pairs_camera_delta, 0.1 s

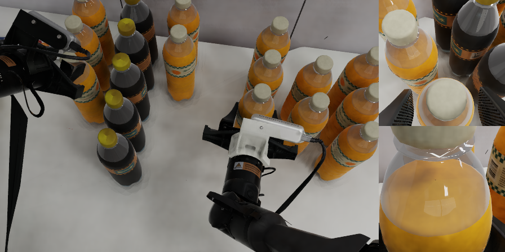R 121 -23 767, 23 -72 66, 97 22 -10, 63. L -212 -111 709, 36 -28 89, 86 48 -19, 51. Camera 865, 0 -36 -93

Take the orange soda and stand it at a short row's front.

R: position x=-4 y=+0 z=-17 rotation rx=+0.2 ry=-1.7 rz=-3.1 grip=-13 | L: position x=+4 y=-3 z=-22 rotation rx=-0.2 ry=+0.2 rz=+1.4 grip=+1
